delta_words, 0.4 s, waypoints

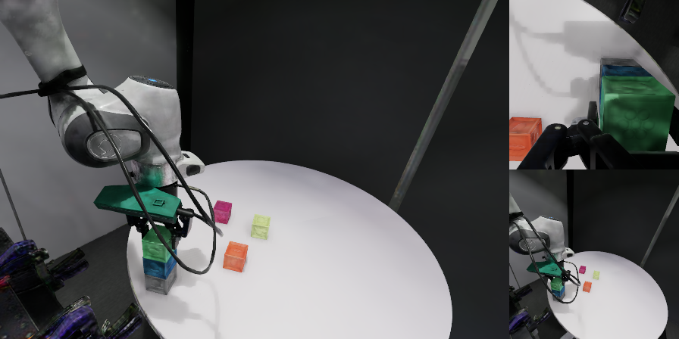R -153 435 434, 0 100 -1, -99 0 14, 65. Camera 573, 6 46 88, 99 -13 0

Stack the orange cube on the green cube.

R right 15 up 53 away 7 tipaway 0 open 22
